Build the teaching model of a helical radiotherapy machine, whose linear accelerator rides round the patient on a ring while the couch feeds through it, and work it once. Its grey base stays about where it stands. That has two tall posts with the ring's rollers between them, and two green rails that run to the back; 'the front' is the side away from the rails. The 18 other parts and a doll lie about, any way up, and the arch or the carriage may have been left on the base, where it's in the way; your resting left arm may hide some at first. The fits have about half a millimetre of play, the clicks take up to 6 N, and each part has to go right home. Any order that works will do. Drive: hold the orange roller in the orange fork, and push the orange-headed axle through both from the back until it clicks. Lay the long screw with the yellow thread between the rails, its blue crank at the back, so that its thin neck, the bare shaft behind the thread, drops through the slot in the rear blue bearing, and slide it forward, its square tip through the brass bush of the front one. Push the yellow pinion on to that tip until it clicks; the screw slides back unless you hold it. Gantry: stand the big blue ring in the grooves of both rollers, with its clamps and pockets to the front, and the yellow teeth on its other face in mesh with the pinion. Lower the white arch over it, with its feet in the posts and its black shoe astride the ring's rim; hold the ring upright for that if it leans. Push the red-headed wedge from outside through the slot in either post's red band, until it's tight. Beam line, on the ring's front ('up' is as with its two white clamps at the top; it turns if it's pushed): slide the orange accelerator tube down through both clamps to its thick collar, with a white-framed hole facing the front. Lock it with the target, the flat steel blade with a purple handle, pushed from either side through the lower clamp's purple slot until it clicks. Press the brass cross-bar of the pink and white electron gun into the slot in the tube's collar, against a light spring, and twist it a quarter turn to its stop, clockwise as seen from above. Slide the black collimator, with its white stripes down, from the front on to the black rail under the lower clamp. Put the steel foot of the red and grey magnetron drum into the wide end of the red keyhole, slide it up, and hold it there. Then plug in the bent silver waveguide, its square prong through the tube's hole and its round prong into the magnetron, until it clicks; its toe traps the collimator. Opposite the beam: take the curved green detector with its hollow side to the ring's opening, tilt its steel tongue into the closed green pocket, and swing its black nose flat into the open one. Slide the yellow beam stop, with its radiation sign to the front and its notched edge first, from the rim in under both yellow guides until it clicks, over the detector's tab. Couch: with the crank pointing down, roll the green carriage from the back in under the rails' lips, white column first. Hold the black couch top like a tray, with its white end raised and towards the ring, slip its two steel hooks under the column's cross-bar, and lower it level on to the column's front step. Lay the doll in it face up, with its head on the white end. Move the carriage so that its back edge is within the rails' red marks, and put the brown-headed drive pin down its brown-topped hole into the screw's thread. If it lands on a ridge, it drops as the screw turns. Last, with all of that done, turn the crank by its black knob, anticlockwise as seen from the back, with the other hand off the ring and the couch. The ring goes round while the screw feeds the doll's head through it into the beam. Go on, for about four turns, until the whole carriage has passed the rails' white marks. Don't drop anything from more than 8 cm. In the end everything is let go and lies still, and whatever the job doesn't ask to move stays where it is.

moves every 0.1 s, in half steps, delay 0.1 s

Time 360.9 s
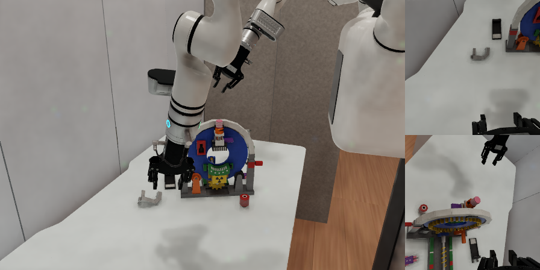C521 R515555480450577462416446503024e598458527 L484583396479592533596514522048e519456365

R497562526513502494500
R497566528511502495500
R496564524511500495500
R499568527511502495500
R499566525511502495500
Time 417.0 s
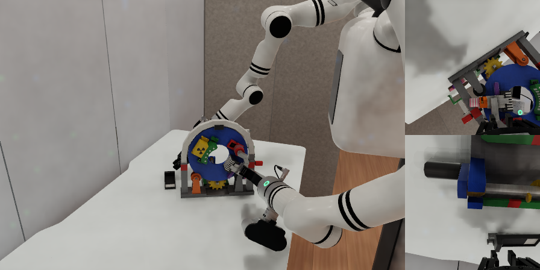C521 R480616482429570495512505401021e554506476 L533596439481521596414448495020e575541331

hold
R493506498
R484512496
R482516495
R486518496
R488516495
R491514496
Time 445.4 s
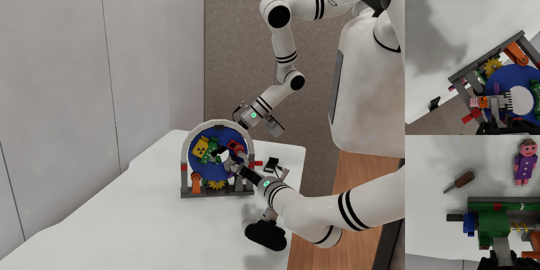C521 R510605484428569494508500400024e552498475 L533596439481521596414448495020e575541331

R504502476
R504502476e500498508
R504502478e499498513
R502500491
R502500491
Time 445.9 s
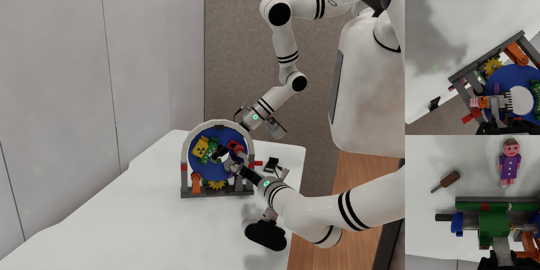C521 R510605479428569494508500400024e552497474 L533596439481521596414448495020e575541331

R503502487
R503502489
R502502491e500502508
R503502495e501502510
hold
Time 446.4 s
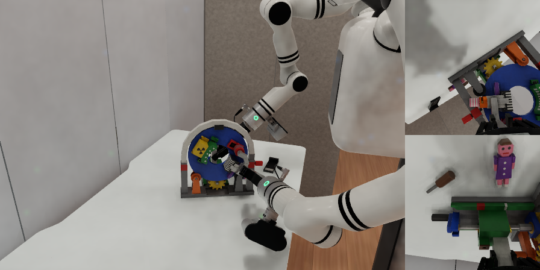C521 R511605478428569494508500400024e552497474 L533596439481521596414448495020e575541331

hold
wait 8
R502500499500500500514
R502500499500500500509
R500500500500500500507
R500500506
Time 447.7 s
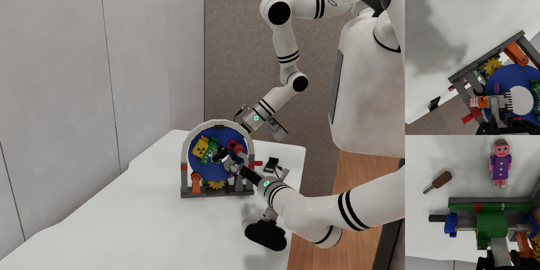C521 R511605477428569493509499400033e552497475 L533596439481521596414448495020e575541331

R499500504
R499500504
R509490504
R518480503
R534468503
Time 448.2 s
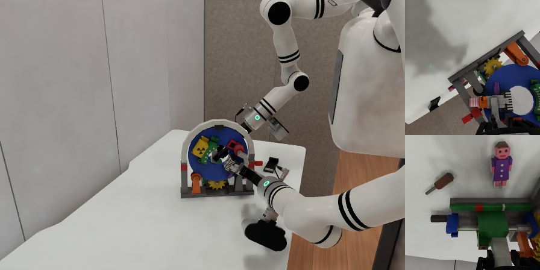C521 R512604477428569493508499400032e552497475 L533596439481521596414448495020e575541331

R540456503
R526472503
R505488503
R498496501
R498496501
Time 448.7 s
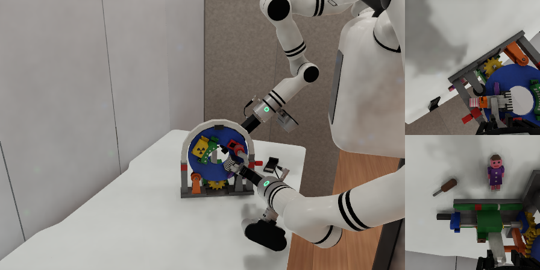C521 R518599478428569494508499400032e551494476 L533596439481521596414448495020e575541331

R500498500
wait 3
R506488500492510500491
R513476503485520498491
R512480505480528495495
R507486509477530494500
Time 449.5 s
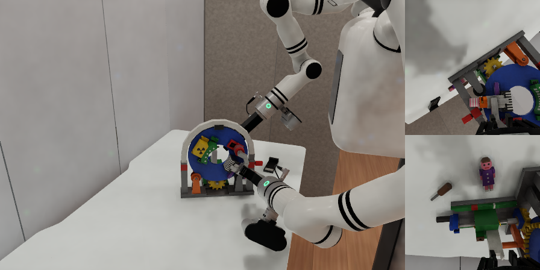C521 R520596478429570496497490401024e551491478 L533596439481521596414448495020e575541331

R505492509476530494500
R505494509476532494500
R508498508476532494500
R509500510476534496500
R509502510476534496500
